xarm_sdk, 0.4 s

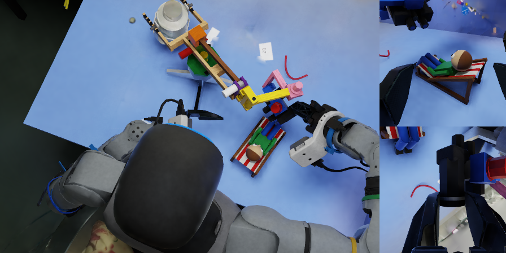R 275 -160 160, 35 55 -75, 8 78 61, 24. L 172 -23 112, 34 -94 -8, -94 -34 0, 79. Camera -14 -32 1008, 20 8 -98, 36 -93 0
right.set_servo_cartesian([275.4, -160.0, 159.6, 140.8, 13.4, 163.5])
right.set_gripper_position(248)
left.set_servo_cartesian([171.9, -23.5, 111.6, 177.4, -85.1, -67.5])
left.set_gripper_position(822)

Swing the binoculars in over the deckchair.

right.set_servo_cartesian([244.9, -150.6, 147.2, 140.3, 13.6, 179.2])
right.set_gripper_position(0)
left.set_gripper_position(831)
